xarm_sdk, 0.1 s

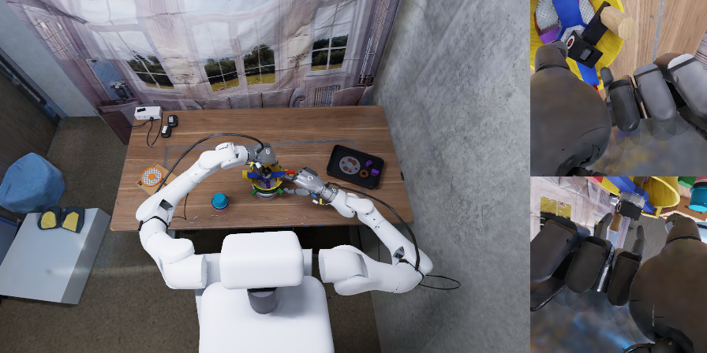R 406 -105 209, 34 62 -71, -66 -39 -65, 36, tips -52 -145 231, -50 -190 233, -17 -148 130, 6 -146 128, 25 -145 122. L 489 -29 204, 24 19 -95, 63 -78 0, 50, tips -84 136 220, -84 197 220, -37 148 124, -17 150 123, 3 155 118. Camera -130 -5 1335, 46 -2 -89, -5 -100 -1
right.set_servo_cartesian([406.1, -105.0, 208.6, -137.6, 15.9, -45.3])
right.set_gripper_position(324)
right.move_thumb(-52.2, -144.6, 230.9)
right.move_index(-49.9, -190.2, 232.8)
right.move_middle(-17.3, -147.5, 129.9)
right.move_ring(6.2, -146.5, 127.8)
right.move_little(25.0, -145.1, 122.1)
left.set_servo_cartesian([489.1, -29.1, 204.4, 179.9, -17.8, 39.0])
left.set_gripper_position(455)
left.move_thumb(-83.7, 136.3, 220.0)
left.move_index(-84.4, 197.2, 219.9)
left.move_middle(-36.6, 148.3, 124.3)
left.move_ring(-17.0, 150.3, 123.3)
left.move_little(2.7, 154.8, 118.0)

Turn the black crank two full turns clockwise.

right.set_servo_cartesian([406.1, -104.9, 208.6, -137.6, 15.9, -45.4])
right.set_gripper_position(346)
right.move_thumb(-52.1, -144.8, 230.9)
right.move_index(-49.8, -189.7, 232.8)
right.move_middle(-17.3, -147.6, 129.8)
right.move_ring(6.2, -146.3, 127.9)
left.set_servo_cartesian([491.1, -29.1, 210.7, 179.5, -18.1, 39.1])
left.set_gripper_position(484)
left.move_thumb(-83.3, 137.2, 219.9)
left.move_middle(-36.6, 148.2, 124.5)
left.move_ring(-17.0, 150.2, 123.4)
